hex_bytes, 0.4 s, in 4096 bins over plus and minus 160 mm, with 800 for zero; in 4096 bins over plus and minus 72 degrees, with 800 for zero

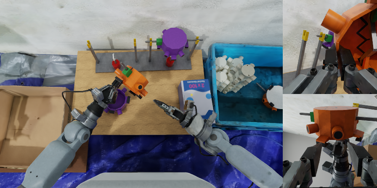R 48 778 198, -84 -17 51, -6 97 23, 41. L -93 777 304, 62 -13 77, 72 -29 -63, 4. Camera 1184, -2 96 28, 100 2 0

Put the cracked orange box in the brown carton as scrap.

8007FE7F48008008009548FA715765903760AA6FFF
